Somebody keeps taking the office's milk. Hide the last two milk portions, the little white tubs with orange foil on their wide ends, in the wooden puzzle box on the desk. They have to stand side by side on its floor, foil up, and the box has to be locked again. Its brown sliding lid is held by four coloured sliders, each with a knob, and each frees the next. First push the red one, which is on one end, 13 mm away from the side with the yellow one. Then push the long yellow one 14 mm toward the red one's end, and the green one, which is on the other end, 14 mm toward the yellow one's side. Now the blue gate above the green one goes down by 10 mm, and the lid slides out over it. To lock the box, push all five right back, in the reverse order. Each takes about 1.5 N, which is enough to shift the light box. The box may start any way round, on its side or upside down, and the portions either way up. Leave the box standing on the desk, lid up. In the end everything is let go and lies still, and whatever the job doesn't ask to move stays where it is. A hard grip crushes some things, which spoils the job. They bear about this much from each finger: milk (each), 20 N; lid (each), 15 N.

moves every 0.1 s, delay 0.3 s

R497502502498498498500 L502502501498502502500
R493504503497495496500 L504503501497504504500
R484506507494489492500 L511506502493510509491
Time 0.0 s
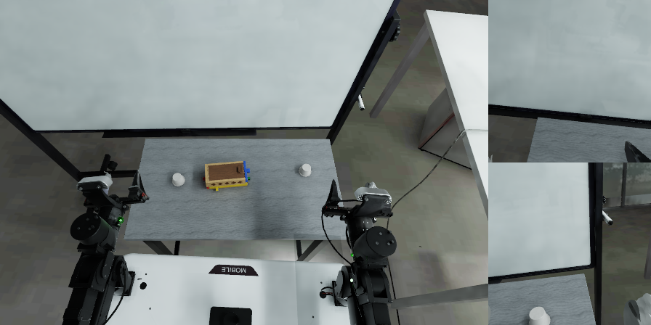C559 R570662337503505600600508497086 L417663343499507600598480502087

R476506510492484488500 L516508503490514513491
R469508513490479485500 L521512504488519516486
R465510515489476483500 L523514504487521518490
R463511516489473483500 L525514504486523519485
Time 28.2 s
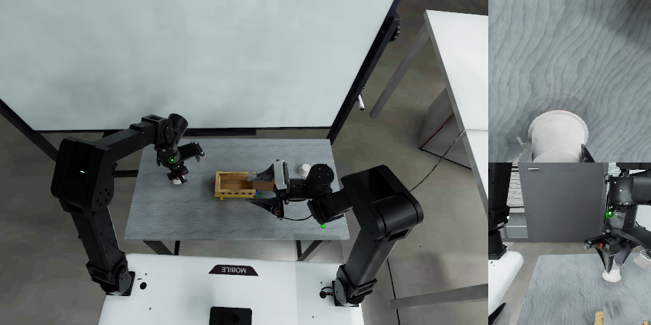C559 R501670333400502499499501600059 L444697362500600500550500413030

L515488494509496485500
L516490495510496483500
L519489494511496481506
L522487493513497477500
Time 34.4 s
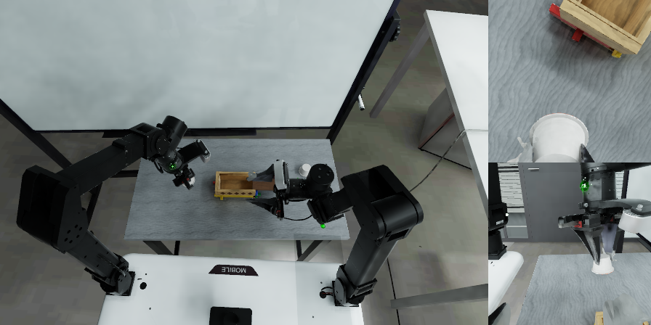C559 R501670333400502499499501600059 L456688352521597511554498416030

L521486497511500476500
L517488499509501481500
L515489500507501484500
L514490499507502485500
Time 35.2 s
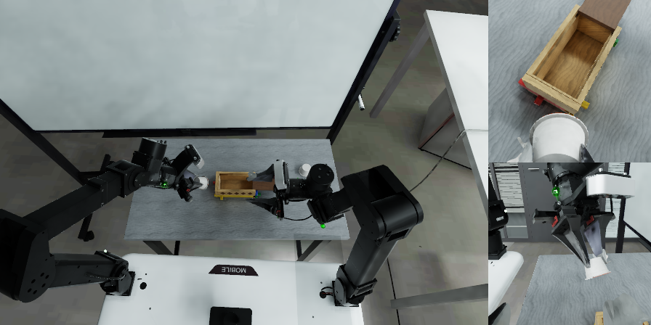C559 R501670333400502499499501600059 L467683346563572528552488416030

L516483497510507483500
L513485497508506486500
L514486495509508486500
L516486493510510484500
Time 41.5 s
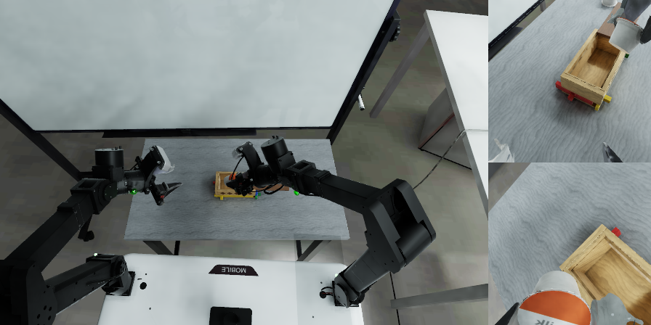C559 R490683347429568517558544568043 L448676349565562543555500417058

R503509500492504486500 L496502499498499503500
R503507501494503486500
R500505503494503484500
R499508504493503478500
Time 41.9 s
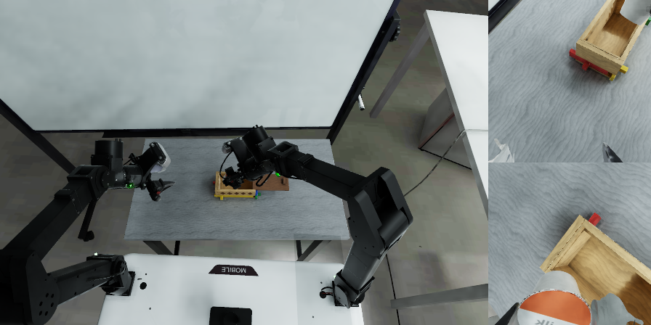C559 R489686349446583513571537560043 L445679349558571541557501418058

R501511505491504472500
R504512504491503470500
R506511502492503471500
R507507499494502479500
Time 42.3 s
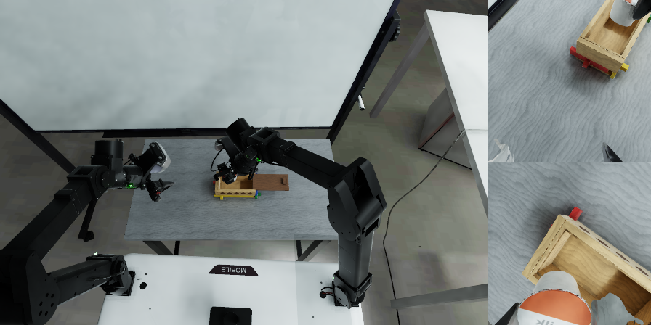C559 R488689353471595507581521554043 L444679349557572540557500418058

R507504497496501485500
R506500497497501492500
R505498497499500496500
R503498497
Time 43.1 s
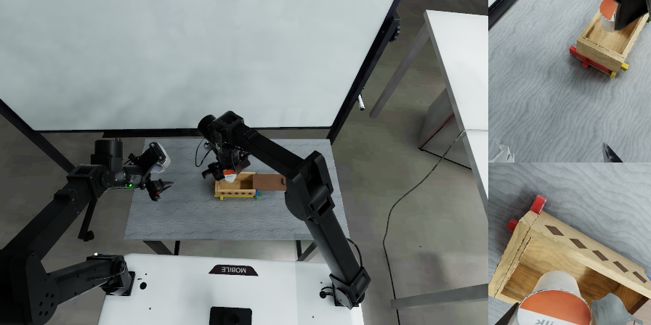C559 R489693355501600499586500552043 L444679349557572540557500418058

R501498499
R501498500
hold
hold
hold
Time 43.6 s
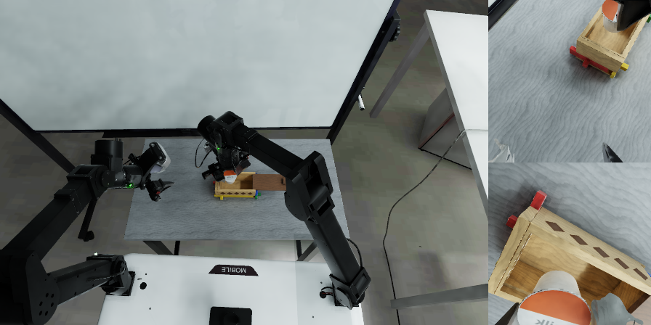C559 R489692354501600498585500552043 L444679349557572540557500418058

R500505499500502500500
R500511498500503500500
R499518499
R497520500
R496520501
R495520501
R496518500
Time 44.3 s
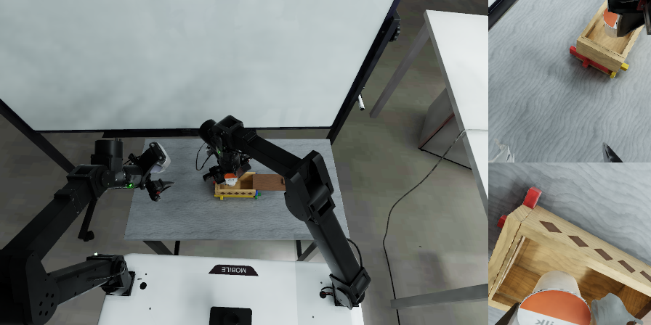C559 R489697353502600498587500550043 L444679349557572540557500418058

R497516499
R498510500499501500514
R499507500499500500505
R500506499
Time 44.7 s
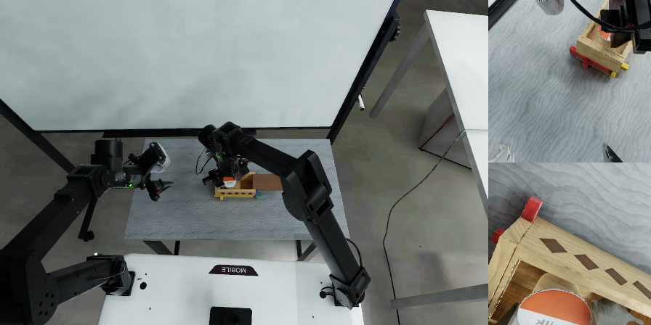C559 R488702353501600499587500550043 L444679349557572540557500418058

R500505500
R500498500 L505497499502502497500
R501491499 L511495498503503494500
R503479499 L526490494507507485500
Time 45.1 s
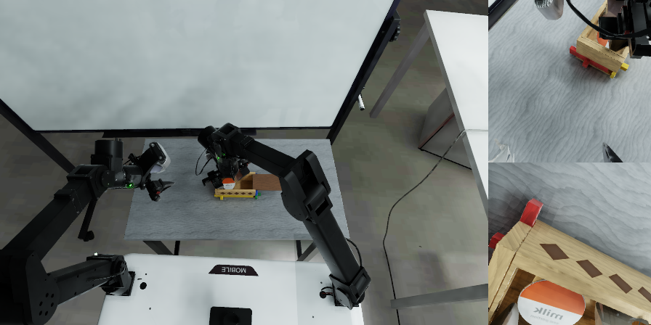C559 R488703354501600499587500550048 L444679349557572540557500418058

R505469499 L537485491510510479500
R512472502500498500500 L545480489511514475500
R520483504500496500500 L547477490512516474500
R536495509499492499500 L538480492510514478500
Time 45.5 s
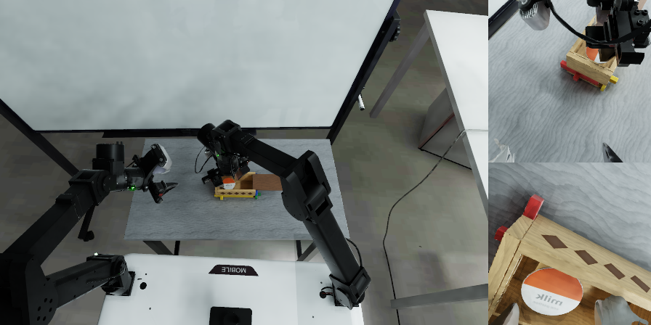C559 R488698354502600498587500549048 L450677347566563540553498416058

R548500513499488499500 L528483494507511484500
R556501518500485500505 L523486494505511487500
R559501520501482501505 L522488493505512488500
R561501520501481501505 L531485490506517486500
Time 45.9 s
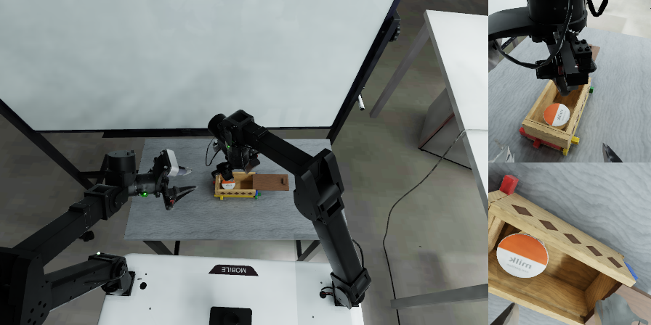C559 R498692355502600497584500554048 L465671343587537533537495407058

R561501520500481501500 L540481486507523483500
R561502520500480501500 L542479485507526482500
R561502519500480501500 L539477486507525484500
R554502516500482501505 L527481490506518488500
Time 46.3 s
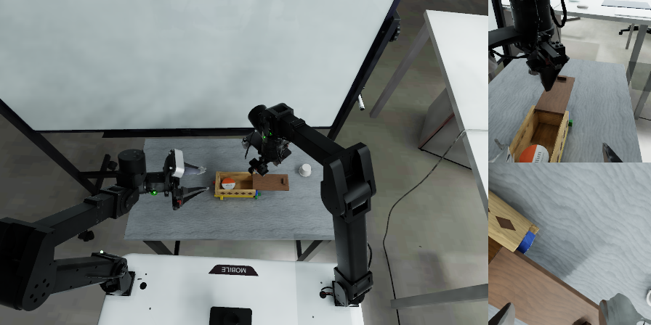C559 R526692363502600497571500570054 L478667340597518514515493401058

R548502514500483501505 L517486492505512492500
R532501509500487501500 L507492495503506496500
R520501506500491502500 L502496497502503498500
R506501503500494502500 L500499498
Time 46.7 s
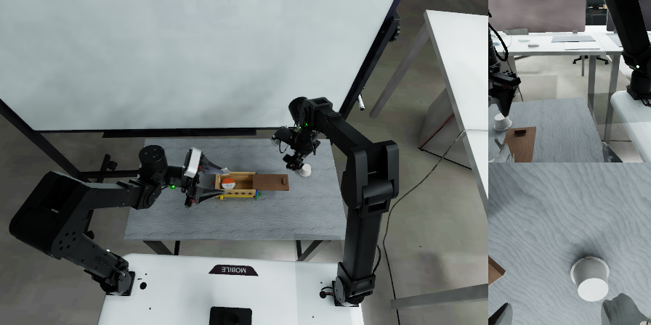C559 R549693369502600498556501583059 L489661336599502490490498401058

R500501501500497501500
R497501500
R497502500
R498502500
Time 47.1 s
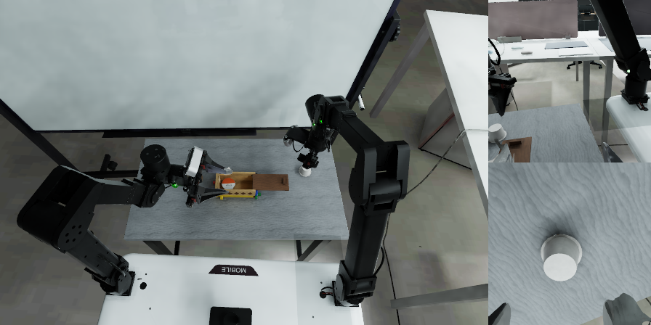C559 R555693370502600498550501587059 L490660335599501488488499401058

R498502500
R499501500
hold
hold
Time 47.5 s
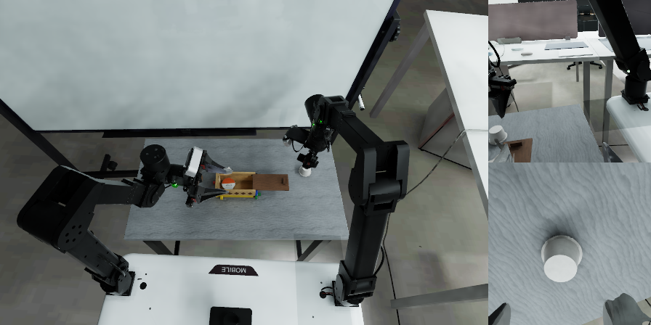C559 R554693370502600498550501587059 L490660335599500487487500401058

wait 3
R500507500
R500515500
R501526501499500500495
R501533502500500500495
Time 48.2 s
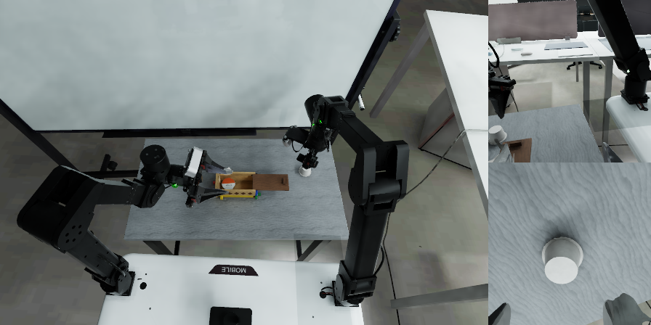C559 R554693371501600498549501587059 L490660335599500487487500401058

R501529502501500501491
R501521502501500501491
R500510502501500500491
R501504501500500500491
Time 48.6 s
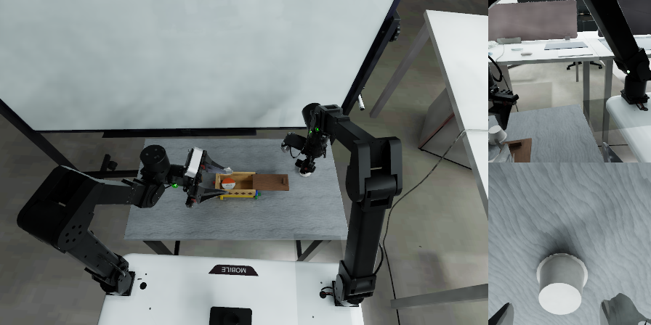C559 R554704370501600496549503587052 L490660335599500487487500401058

R501501500500500500491
R501500500500500500491
R501500500500501500491
R501500500500501500491
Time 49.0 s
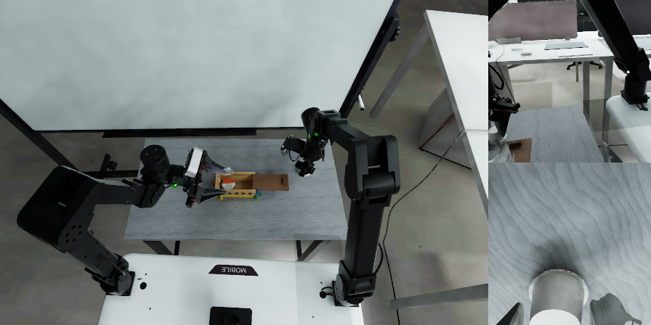C559 R554707371500600497549502587038 L490660335599500487487500401058

R501500500500500500491
R500500500500500500492
R500493500500500500495
R500486500500500500495
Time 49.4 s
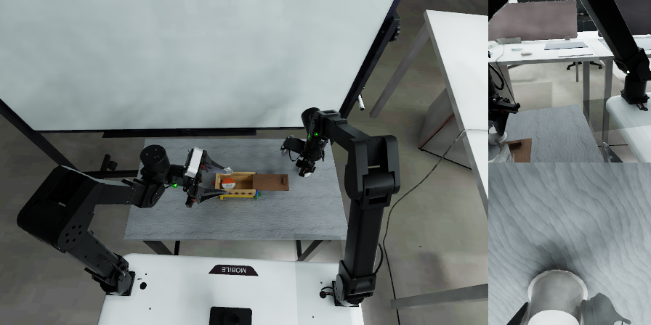C559 R554707371500600497549502587030 L490660335599500487487500401058

R499471499501501501506
R498459497502501502500
R491459493506503508500
R486466488509504512500
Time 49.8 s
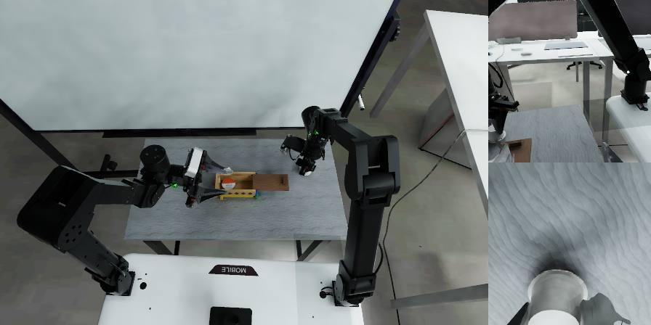C559 R554704371500600497549502587030 L490660335599500487487500401058

R483477487510505514500
R483484491511505514500
R482488492512505515500
R480487491513505517500
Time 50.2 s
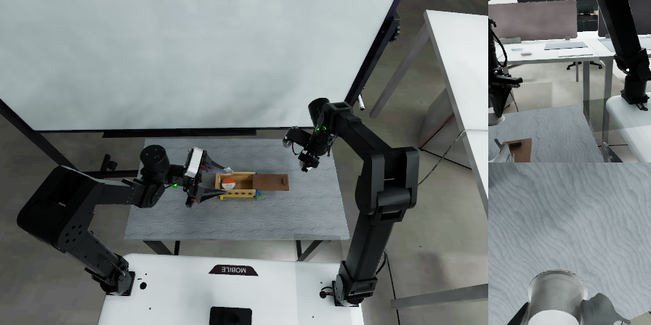C559 R551691367490599505551500586030 L490660335599500487487500401058

R475483489515504521500
R470481487516503525500
R473482490514502522500
R478484494511501518500
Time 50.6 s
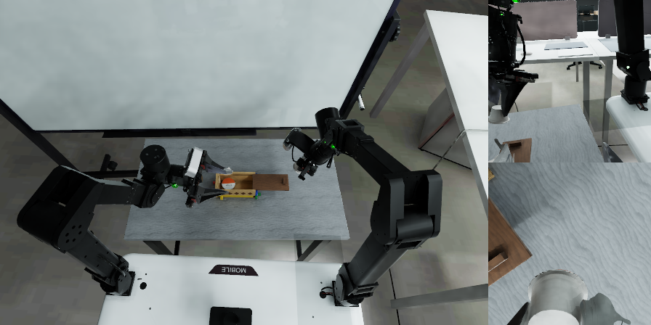C559 R543686361470593523557498582030 L490660335599500487487500401058

R483487495509500515500
R484488495508499513500
R479485490509497518500
R473481486512496523500
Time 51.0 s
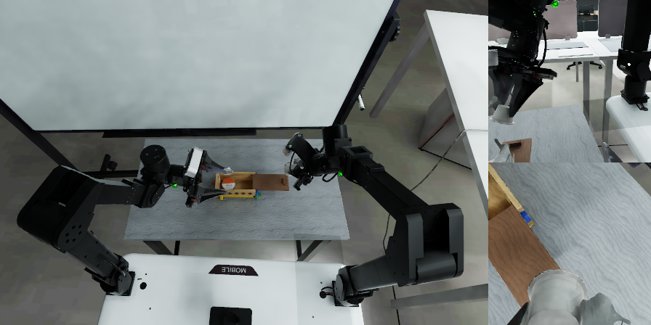C559 R536682357452580535559500580030 L490660335599500487487500401058

R471478484512494524500
R473477487511493522500
R478480490509494517500
R483484492507494514500
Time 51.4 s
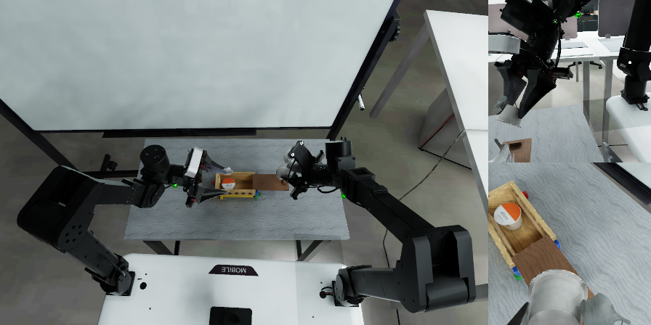C559 R529679351435564542557504582030 L490660335599500487487500401058

R482484490507493514500
R479482486508490516500
R472477480510485520500
R467473475512481523500
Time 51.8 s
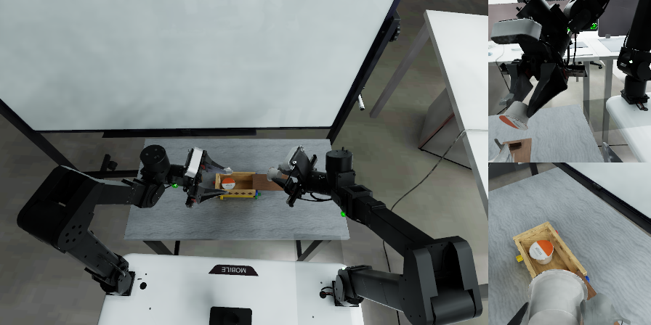C559 R521674347421545541549507587030 L490660335599500487487500401058

R467473474512480522500
R471472476512481520500
R480478484509487514500
R487483489507492509500
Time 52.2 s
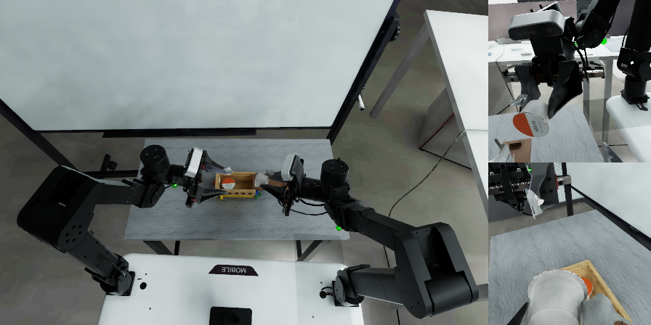C559 R510668339406520528530508595030 L490660335599500487487500401058

R494490495504496505500
R498495498502499502500
R499497499
R500497500
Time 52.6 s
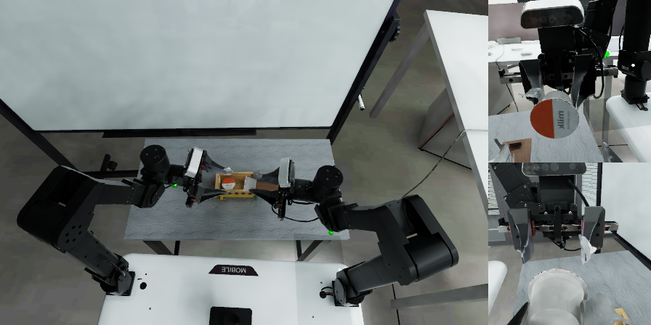C559 R503662333401503513513501599030 L490660335599500487487500401058

hold
hold
hold
L507500500
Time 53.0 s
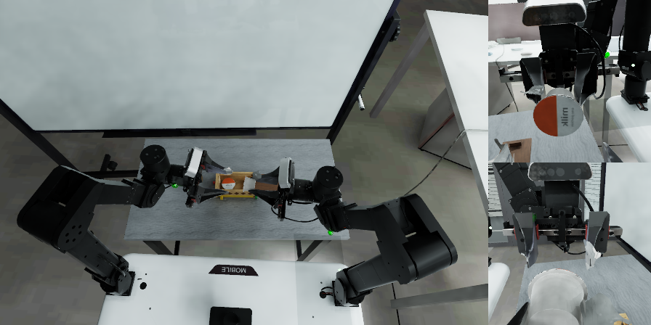C559 R503661333401502513513501599030 L490660335599500487487500401058

L513500500
L522500501
L528500501
L525499501
L518499502
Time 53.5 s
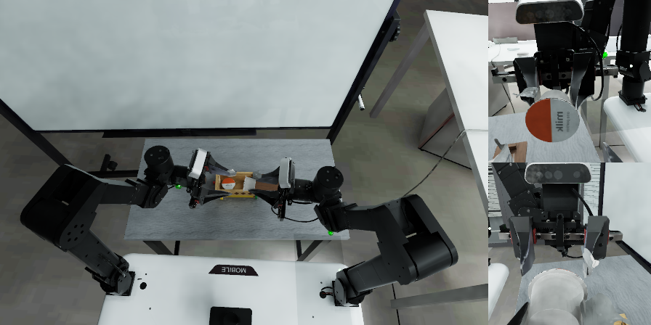C559 R503661333401502513513501599030 L493661334599501486486500401058

L509499503500498500495
L504499503500498500495
L501498503501499500491
L501498503501499500491
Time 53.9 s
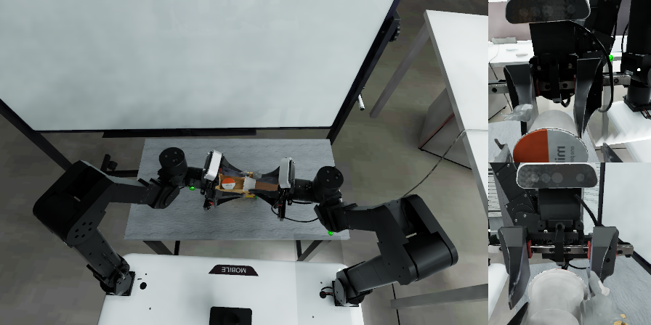C559 R503661333401502513513501599030 L502661333599501486486500401057

L500499502500499500491
L500499502500499500491
L500499501500500500491
L500499501500500500492
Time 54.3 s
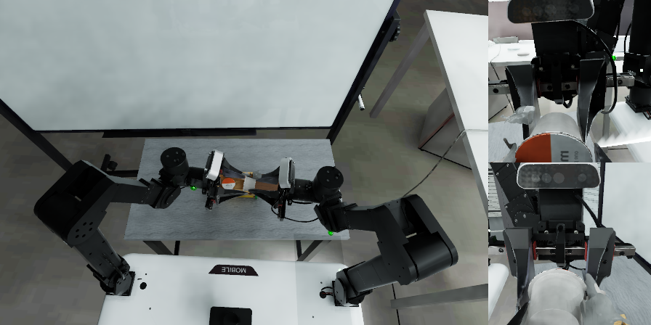C559 R503661333401502513513501599030 L502661334599501487487499401044

R499501500500500500524 L500499500500500500495
R499501500500499500524 L500499500500500500495
R500500500500499500513 L500499500501500500506
hold
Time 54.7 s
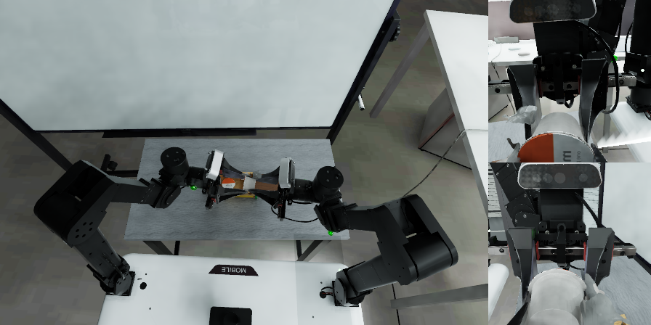C559 R503661333401502513513501599040 L502661334599501487487499401043

R507500500
R513501499
R524503499500501499500 L496501501499499500500
R532506499500502497500 L491502503497498501500
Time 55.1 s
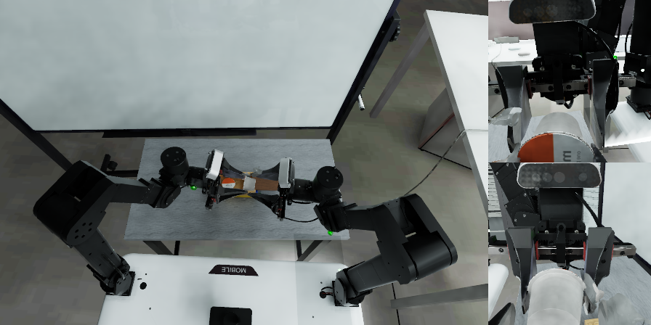C559 R503661333401502513513500599053 L502661334599501487487500401043

R531515507500506491495 L491506505492495505500
R526525514500509485495 L494509506487493509500
R522530516499508483491 L498515509480490514500
R520530515499507482491 L500519511476487517500
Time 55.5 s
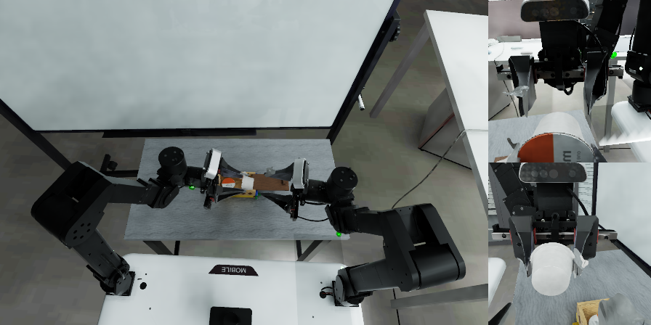C559 R514662335402506518518499598051 L500661335599503490490496401043

R515524511499504485491 L500521512476486519500
R512519508499501488491 L500522511476486520500
R514521510498499486491 L499519509480488518500
R517524513497498483491 L499516506484490516500
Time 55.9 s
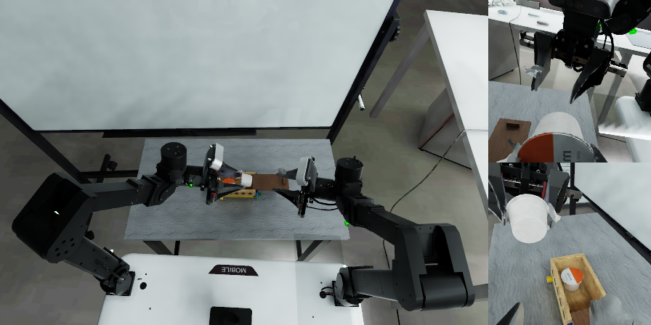C559 R522672341408526528528496596039 L500666339598522502508472405043

R515522509497497485491 L499512504488492512500
R512518504497496488491 L499510503490494510500
R513519506496493488491 L499511505489493512500
R516521510495491487491 L500513506488492516500
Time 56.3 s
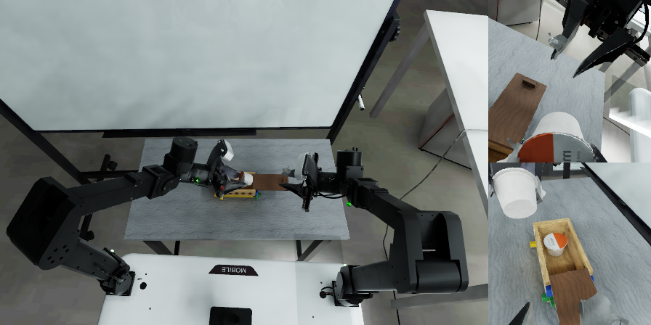C559 R528679346414544526526493596025 L500672342590543509529457414043

R519525510493487485491 L499517507486491521500
R520527509492484485493 L498520507485490523500
R516521504493486490495 L497518505487491520500
R510513499494490494495 L496516502490493517500
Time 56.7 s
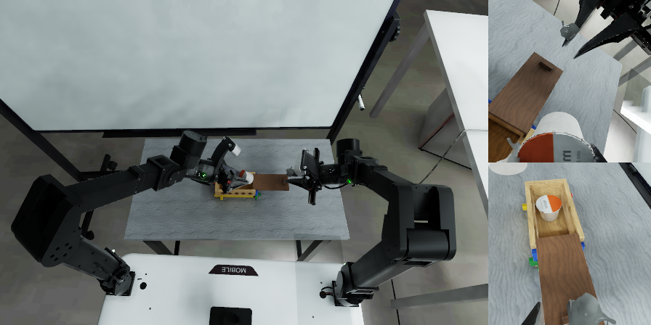C559 R534686352421559515515495599012 L501674345579560510545454423043

R504504496496495498495 L497512502492495514500
R501501495498498500500 L497511503493495513500
R500499495 L497514505492494519500
R499499496 L497517506491493525500
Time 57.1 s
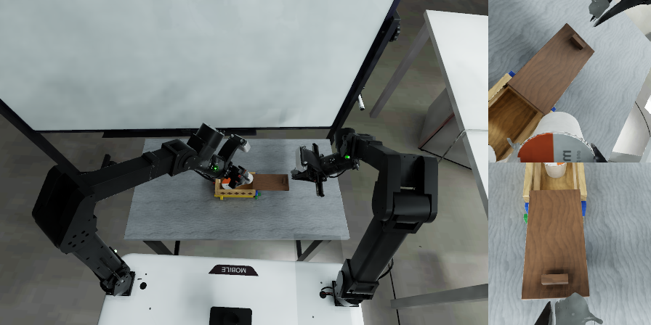C559 R539692355426567502502499600001 L500679348564576509560458433043

R499499496 L495520506491493530500
R499499496 L493521506490493532500
R499499497 L491519505491494531500
R499499498 L490517503492495529500
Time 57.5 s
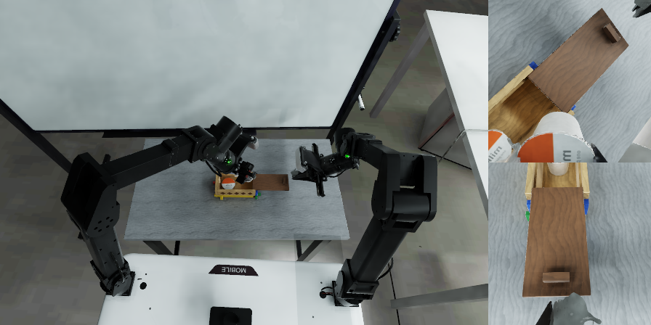C559 R539693354426568501501500600000 L501683351542590507574470440043

L490512500494496521500
L491509497496497515500
L493504497498498508500
L496502497499499504500
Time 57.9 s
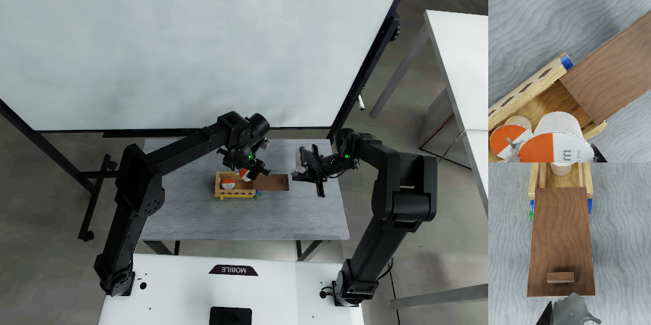C559 R539693354426568500501501600000 L500690355505600501584496446043

L497501498
L497502498
L497502498
L497502498
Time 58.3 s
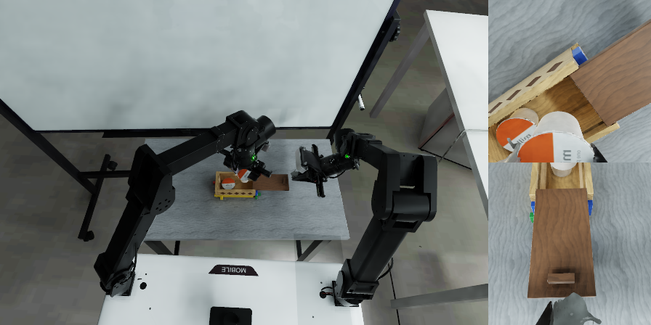C559 R539692354426567500501501600000 L500690355500600500585500447043

L497502498
L499501499
hold
hold
